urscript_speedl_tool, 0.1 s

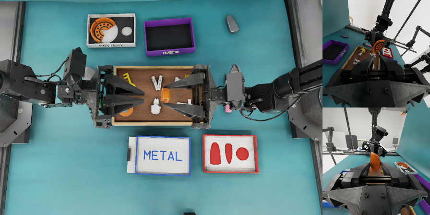R 15 528 136, -100 -9 2, 2 -3 100, 36. L -57 530 134, 99 17 2, 8 -34 -94, 17. Camera 673, 0 98 20, 100 0 0

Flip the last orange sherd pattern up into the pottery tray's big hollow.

speedl(in_tool([0.008, -0.019, 0.014, 0.04, 0.18, -0.08]), a=5) # right
rq_move(255) # right
speedl(in_tool([0.003, 0.002, 0.002, 0.00, 0.00, 0.00]), a=5) # left
rq_move(185) # left
